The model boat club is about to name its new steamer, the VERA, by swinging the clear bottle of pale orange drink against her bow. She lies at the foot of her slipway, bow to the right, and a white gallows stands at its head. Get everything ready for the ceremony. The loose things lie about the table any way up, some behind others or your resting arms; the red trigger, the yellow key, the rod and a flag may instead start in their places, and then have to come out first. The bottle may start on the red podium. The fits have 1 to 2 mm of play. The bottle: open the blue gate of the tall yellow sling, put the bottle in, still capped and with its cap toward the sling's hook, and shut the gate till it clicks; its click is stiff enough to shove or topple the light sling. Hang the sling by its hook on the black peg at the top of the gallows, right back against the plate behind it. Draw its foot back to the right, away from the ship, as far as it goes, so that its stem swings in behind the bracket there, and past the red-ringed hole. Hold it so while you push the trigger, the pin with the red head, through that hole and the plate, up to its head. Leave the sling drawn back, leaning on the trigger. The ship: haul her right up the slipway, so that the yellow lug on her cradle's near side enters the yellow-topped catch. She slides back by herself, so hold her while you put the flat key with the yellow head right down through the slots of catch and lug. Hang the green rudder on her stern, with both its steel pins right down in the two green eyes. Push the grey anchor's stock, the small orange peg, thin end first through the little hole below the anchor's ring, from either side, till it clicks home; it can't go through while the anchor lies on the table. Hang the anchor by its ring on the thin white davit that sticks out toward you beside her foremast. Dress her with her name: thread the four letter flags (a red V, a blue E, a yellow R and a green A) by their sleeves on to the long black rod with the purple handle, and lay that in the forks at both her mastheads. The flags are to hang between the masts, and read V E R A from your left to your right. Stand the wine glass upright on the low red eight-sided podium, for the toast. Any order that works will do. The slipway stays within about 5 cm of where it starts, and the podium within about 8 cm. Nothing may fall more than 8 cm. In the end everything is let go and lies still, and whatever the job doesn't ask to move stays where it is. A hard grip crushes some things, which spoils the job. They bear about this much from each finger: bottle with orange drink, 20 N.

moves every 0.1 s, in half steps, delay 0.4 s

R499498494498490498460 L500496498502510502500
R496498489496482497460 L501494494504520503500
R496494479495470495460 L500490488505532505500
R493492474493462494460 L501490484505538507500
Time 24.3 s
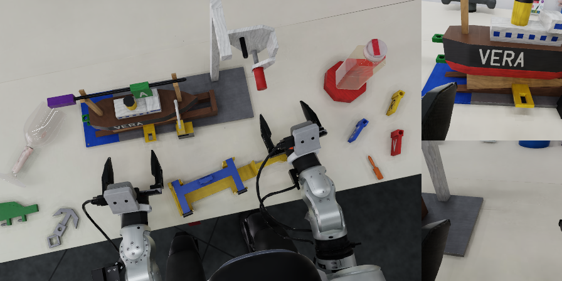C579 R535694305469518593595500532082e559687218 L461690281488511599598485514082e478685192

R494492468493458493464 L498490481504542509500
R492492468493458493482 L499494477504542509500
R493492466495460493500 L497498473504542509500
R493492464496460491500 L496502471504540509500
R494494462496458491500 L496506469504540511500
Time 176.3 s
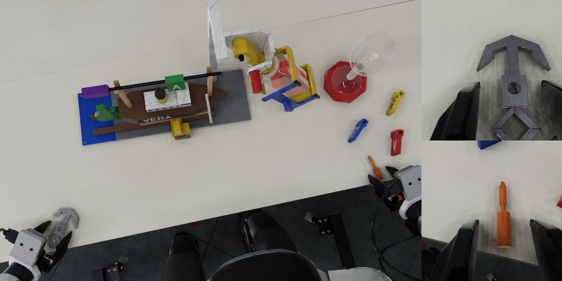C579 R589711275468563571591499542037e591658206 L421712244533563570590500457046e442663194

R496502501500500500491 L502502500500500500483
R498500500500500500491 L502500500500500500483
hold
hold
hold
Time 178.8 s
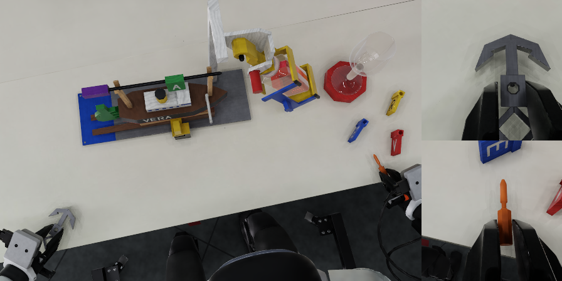C579 R589705274469564570591499541009e592653204 L422705244534563570590499457018e442657190

hold
R473494501505494505491 L523492509500508492490
R449490500511488508491 L545484518499514485490
R425486497516482513491 L566478526500520480490
R418488493518480514491 L574478527501522478490
R418486493518480514491 L574478527501522478490
R415486495518480514491 L576478526501522478490
R413484494518478514491 L578478528501522478490
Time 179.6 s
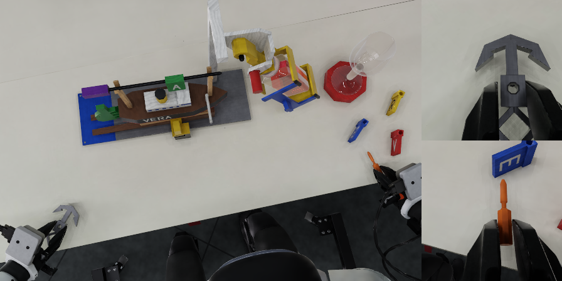C579 R583703275464559572589500545009e591653203 L426703246540561569588496453018e441656190

R414486492516480513491 L574478526500522480490
R414484492518480514491 L574478526501522478490
R412484492517478516491 L576476526501522478490
R414484492517478516491 L574478526501522478490
R412486492515478515491 L575478524499524477490
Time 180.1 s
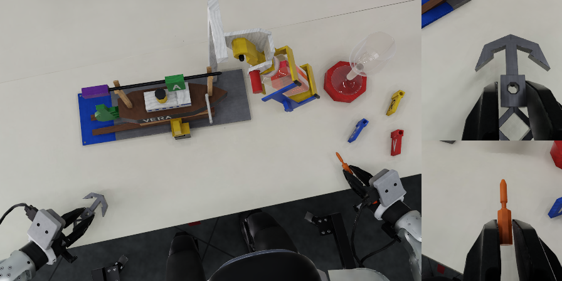C579 R566699275448544573582502558009e589658201 L442698252559553561578483439018e440655191

R408486489515478515491 L577478524499524477490
R410486490515478515491 L575480522498522479490
R411484488517478516491 L576480520499522477490
R409484487517478516491 L577478522499522477490
R411484488517478516491 L575478522499522477490
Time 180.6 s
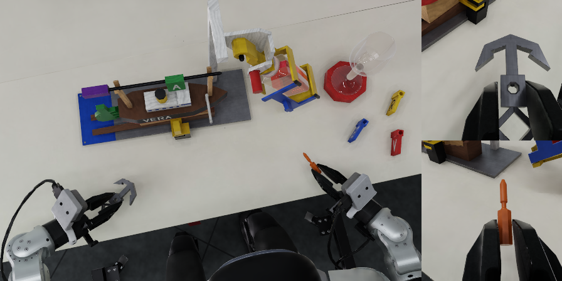C579 R549695275433528569572501569009e586664202 L457692259576541551563474427018e439657196

R409486487515478515491 L576478520499524477490
R409488485515478515491 L578478520499524477490
R411488486515478515491 L576478520498524479490
R411488486516478513491 L576478520498524479490
R411486484516476513491 L574478519498524479490
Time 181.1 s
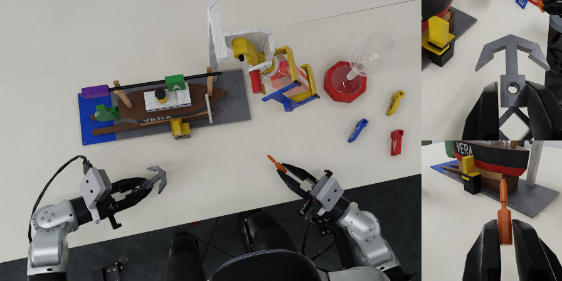C579 R531691274422510561561498579009e581672206 L472686264588528538546466418018e439661204

R416486483514478513491 L567480520498522481490
R438492483508484510491 L549488512499516487490
R462498484503488507491e493508515 L541490508500514490490
R479498485501492504491e502502511 L539488510500514490490
R484496489499494504491 L538486512502514490490
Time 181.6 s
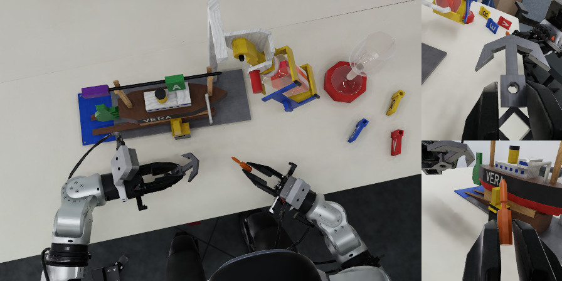C579 R514688274414494550551492586009e575680212 L487681270596513523527461412018e442667215

R486494491 L533490509502512492490
R487494491 L529490506501510494490
R487494491 L525490505503510496490
R489494494 L525490505503510496490
R493494496 L524490503503510496490
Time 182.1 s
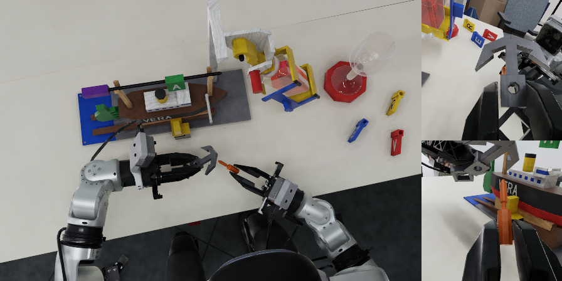C579 R509688273412491546547491588009e573682214 L494678273599505515516458411018e445669222

R496496497 L526490503503510496490
L522492502503508496490
L518494502502506498490
L512494500
L510492500504506499490
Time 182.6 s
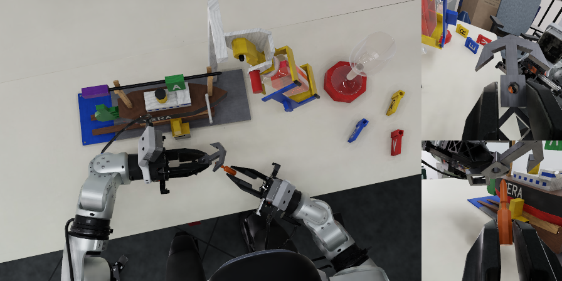C579 R508687272411490544545492589009e573682215 L498677274599501511510458410018e447670225

L510492500504504499490
L510494500504504501490
L509494498
L506496499
hold
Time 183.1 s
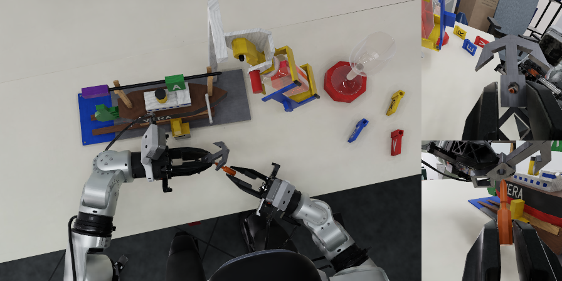C579 R508687272411490544545492589009e573682215 L499677274600500510509457410018e448671227

hold
hold
hold
R500498502
R500496502502502502491
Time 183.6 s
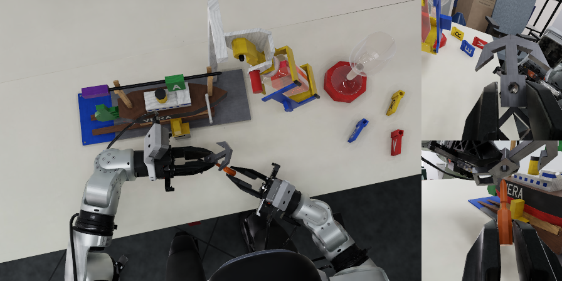C579 R508687272411490544545492589009e573682215 L500676274600500508507459409018e448671227

R497492504
R495492503
R496496501
R496498501
hold
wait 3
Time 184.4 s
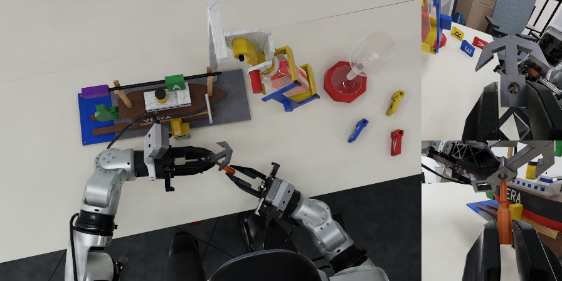C579 R507685272412489545546492588009e572682215 L500676274600500508507458409018e448671227

hold
R498502500498498498491
hold
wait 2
R498500500
R498498502
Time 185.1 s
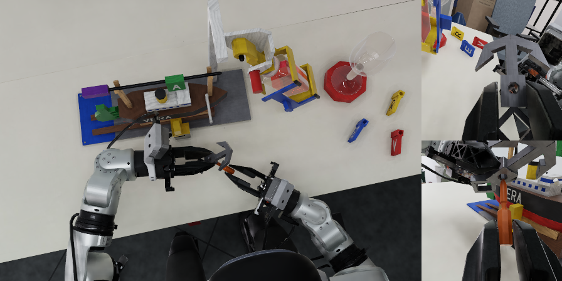C579 R507685272411489545546492588009e572682215 L500676274600500508507458409018e448671227

R496496501
R496496501
R495496503
R493494503
R491490502
R500500500
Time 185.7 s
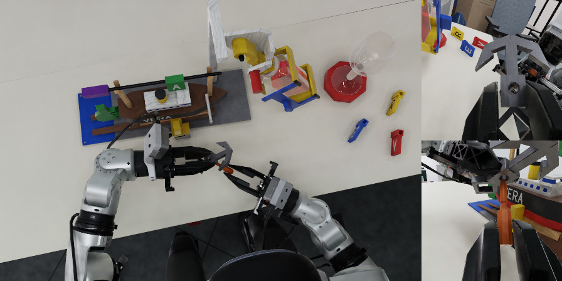C579 R506685272411490544545492589009e572682215 L500676274600500508507458409018e448671227

R500500500500500500491 L501500496
L503500496
hold
hold
R502504498
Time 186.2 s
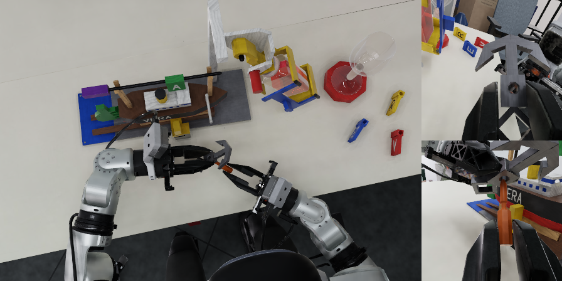C579 R506685273411491545546492589009e572682216 L500676275600500509508459409018e448671227

R507508497
R509510498
R511514498
R513516497
R513512499 L497500504
R510508500 L495500503
R508504502 L495500503
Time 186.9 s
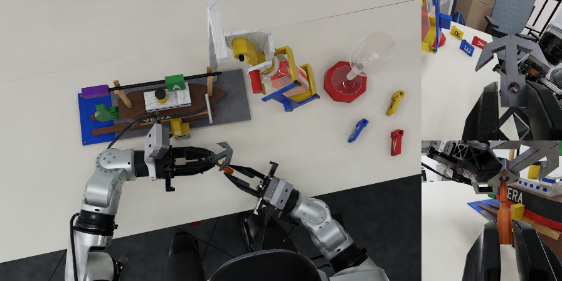C579 R507686272411490545545492589009e573682215 L501676274600500507507458409018e448671227

R506504501 L495500503
R505504503
R505502503
R504502501
hold
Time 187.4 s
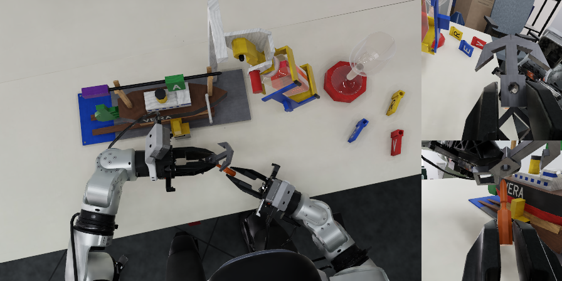C579 R508687271411491544545492589009e573682215 L501676274600500507507458409018e448671227

hold
hold
hold
R498496502
R495490503502500502491
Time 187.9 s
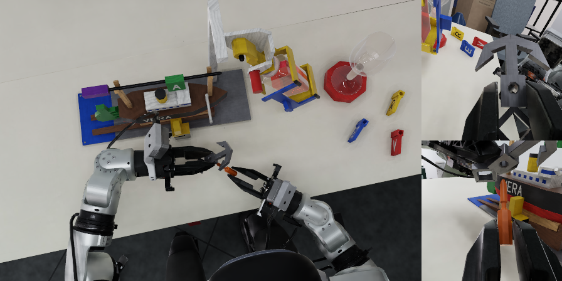C579 R508688272411491545546492589009e573681214 L500676274600500508507458409018e448671227

R491488502
R491486504
R491490502
R494494501
R496496499
R496496499
R496496499
R496498499
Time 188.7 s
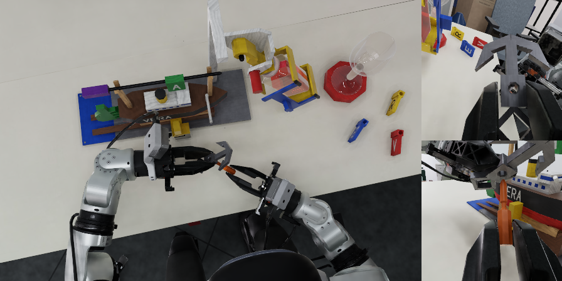C579 R507686272411490545546492589009e573682215 L500676274600500508507458409018e448671227

hold
hold
hold
hold
hold
